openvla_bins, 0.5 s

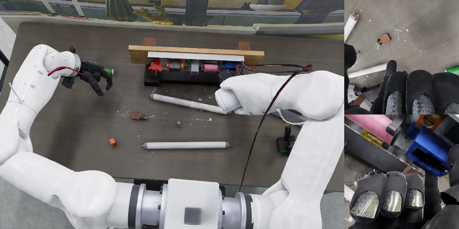R 237 -170 1150, 30 -89 34, 3 -35 -94, 21, tips 7 -139 202, 6 -166 193, 2 -128 109, 15 -127 98, 24 -125 89. L -262 -85 1162, 40 86 32, 22 -43 88, 49, tips -27 129 196, -17 186 192, -18 123 105, -6 123 92, 0 126 80. Camera 1253, 1 -34 -94

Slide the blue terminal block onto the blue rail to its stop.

121 128 128 128 128 128 0 128 128 128 128 128 128 128 128 128 128 128 128 128 128 128 128 128 128 128 128 128 142 128 128 128 128 128 128 128 128 128 128 128 128 128 128 128
